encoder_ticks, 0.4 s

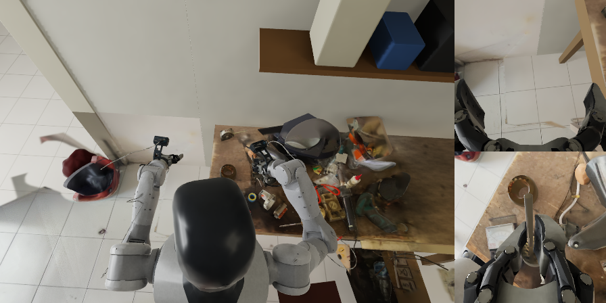R joints -61 -47 75 -120 -28 14 87, 454 -171 228, 51 46 -72, 48 -85 -20, 7. L joints 79 -78 -84 -105 72 1 -61, 560 239 152, 81 -13 -58, -14 -99 2, 126. Camera -96 -34 1243, 52 -1 -85, 0 -100 1
1356,1508,2905,685,1728,2205,3041,7,2943,1165,1089,852,2869,2064,1354,126

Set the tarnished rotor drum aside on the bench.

1490,1708,2776,704,1896,2294,3045,0,2943,1165,1089,852,2869,2064,1354,126
